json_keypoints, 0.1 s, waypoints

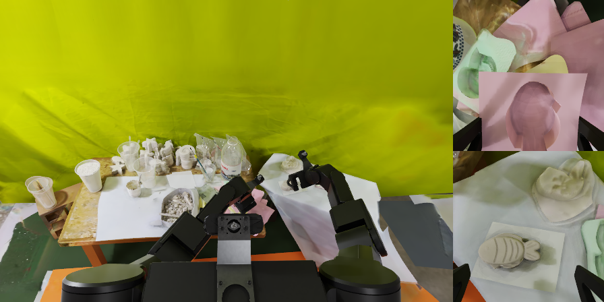R 637 -327 77, 56 25 -79, 41 -91 1, 99. L 538 -72 72, 44 -9 -89, -76 -56 -32, 80. Camera -175 36 961, 74 -5 -67, -4 -100 3
{"right": {"points": [568.9, -356.8, 171.0, 612.4, -272.8, 76.2, 660.9, -381.5, 76.8]}, "left": {"points": [485.2, -61.7, 178.7, 500.4, -100.4, 55.5, 576.6, -44.0, 87.9]}}

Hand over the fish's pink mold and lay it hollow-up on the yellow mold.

{"right": {"points": [574.7, -345.6, 162.2, 617.4, -260.6, 67.6, 666.2, -370.0, 67.2]}, "left": {"points": [486.1, -63.6, 172.2, 506.5, -99.8, 51.1, 574.4, -49.3, 80.5]}}
